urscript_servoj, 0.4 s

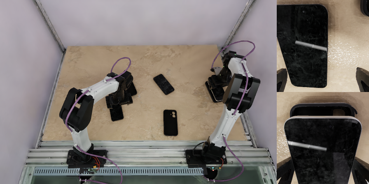R joints -18 125 101 -66 0 -28, 398 -433 42, -1 -1 -100, 18 -98 0, 71. L joints -31 105 73 -61 -2 -45, 275 147 47, -2 5 -100, 25 -97 -5, 87. Camera -157 28 950, 50 1 -87, 0 -100 -1
servoj([-0.3149, 2.1796, 1.7645, -1.1602, 0.0058, -0.4972]) # right
rq_move(49) # right
servoj([-0.5466, 1.8276, 1.2753, -1.0594, -0.0262, -0.7858]) # left
rq_move(4) # left

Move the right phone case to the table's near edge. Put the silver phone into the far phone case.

servoj([-0.3081, 2.2077, 1.7675, -1.1312, 0.0054, -0.4980]) # right
rq_move(169) # right
servoj([-0.4676, 1.7895, 1.2332, -1.0247, -0.0011, -0.6881]) # left
rq_move(0) # left
